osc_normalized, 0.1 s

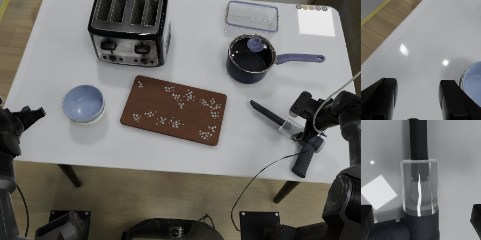R 329 -376 105, 19 4 -98, 79 -60 13, 87. L 280 439 202, 66 35 -66, 47 -88 0, 35. Camera -4 5 873, 40 0 -92, 4 -100 2

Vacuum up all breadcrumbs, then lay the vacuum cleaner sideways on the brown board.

[0.013, -0.011, -0.009, 0.002, 0.002, 0.006, -0.99, 0.000, 0.000, 0.000, 0.000, 0.000, 0.000, 0.19]
